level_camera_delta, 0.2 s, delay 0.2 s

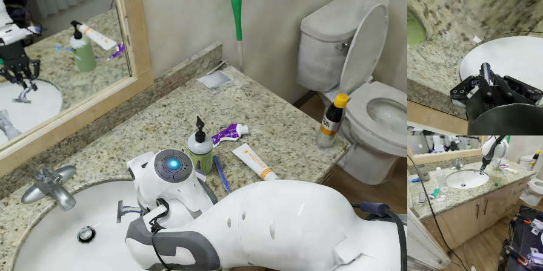R -143 861 446, -28 93 23, -22 17 -96, 24. Camera 879, 1 78 63, 100 -1 0

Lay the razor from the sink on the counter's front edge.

R563471492501494499477
